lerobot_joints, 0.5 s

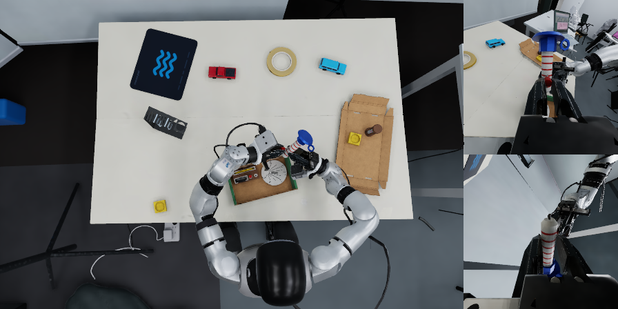R joints -70 -63 97 9 -42 27 -69, 338 -81 212, 41 83 38, -81 14 57, 22. L joints -86 36 -27 15 -64 70 -32, 341 -47 246, 16 -89 -44, -89 -32 32, 11. Camera 224 109 1222, 11 0 -99, -4 -100 0
{"right_j1.pos": -69.6, "right_j2.pos": -63.4, "right_j3.pos": 96.8, "right_j4.pos": 9.3, "right_j5.pos": -41.8, "right_j6.pos": 27.3, "right_j7.pos": -69.5, "right_grip.pos": 28, "left_j1.pos": -85.6, "left_j2.pos": 35.7, "left_j3.pos": -26.8, "left_j4.pos": 15.5, "left_j5.pos": -63.6, "left_j6.pos": 70.1, "left_j7.pos": -31.8, "left_grip.pos": 13}

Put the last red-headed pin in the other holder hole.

{"right_j1.pos": -69.6, "right_j2.pos": -63.4, "right_j3.pos": 96.8, "right_j4.pos": 9.3, "right_j5.pos": -41.8, "right_j6.pos": 27.3, "right_j7.pos": -69.6, "right_grip.pos": 0, "left_j1.pos": -88.0, "left_j2.pos": 41.0, "left_j3.pos": -26.3, "left_j4.pos": 15.5, "left_j5.pos": -64.2, "left_j6.pos": 72.4, "left_j7.pos": -37.0, "left_grip.pos": 7}
